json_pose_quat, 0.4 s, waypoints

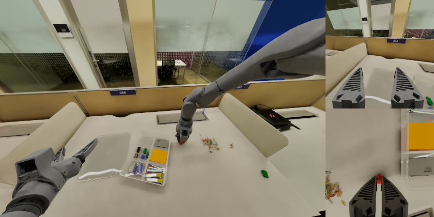R 432 -111 22, 0 0 -100, 23 97 0, 18. L 285 411 234, 86 32 -39, 35 -94 0, 119. Base. Camera 56 27 631, 78 0 -62, 0 -100 0
{"right": {"position": [0.432, -0.111, 0.022], "rotation": [0.001, -0.118, -0.993, 0.001], "gripper": 0.018}, "left": {"position": [0.285, 0.411, 0.234], "rotation": [0.100, -0.821, -0.149, -0.542], "gripper": 0.119}, "base": [0.000, 0.000, 0.000]}

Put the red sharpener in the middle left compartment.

{"right": {"position": [0.434, -0.112, 0.027], "rotation": [0.000, -0.115, -0.993, 0.002], "gripper": 0.008}, "left": {"position": [0.285, 0.410, 0.234]}, "base": [0.000, 0.000, -0.001]}
